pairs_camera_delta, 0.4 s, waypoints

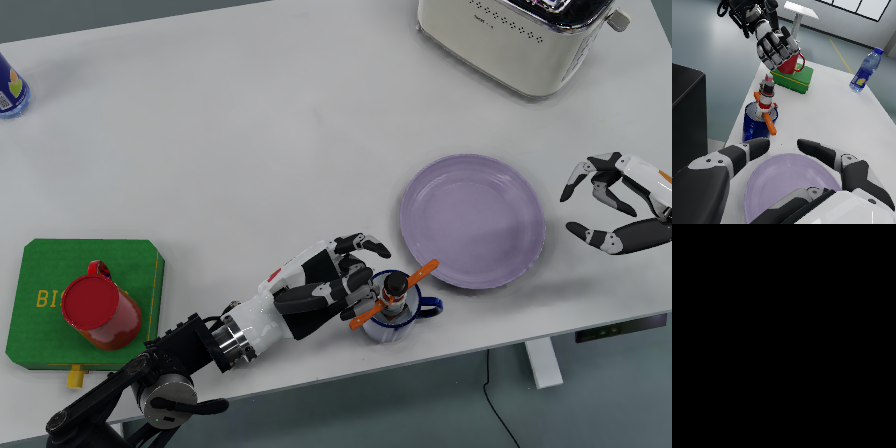R 251 -14 785, -95 25 16, -24 -97 10, 23, tips -8 109 204, -9 156 207, -16 119 145, -37 124 145, -55 128 144. L 35 43 711, 74 -18 -65, 50 -51 70, 40, tips -16 114 185, -12 182 187, 1 134 131, 21 141 129, 39 150 128. Camera 948, 0 -37 -93

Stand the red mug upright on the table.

R: position x=+0 y=+0 z=+0 rotation rx=+0.0 ry=-0.1 rz=+0.0 grip=+7 thumb thumb_x=+0 thumb_y=+1 thumb_z=+0 index index_x=+0 index_y=-1 index_z=+0 middle middle_x=+0 middle_y=+0 middle_z=+0 | L: position x=-31 y=-13 z=-26 rotation rx=-14.3 ry=+20.5 rz=-11.0 grip=+18 thumb thumb_x=+0 thumb_y=-4 thumb_z=+0 index index_x=-1 index_y=+4 index_z=+1
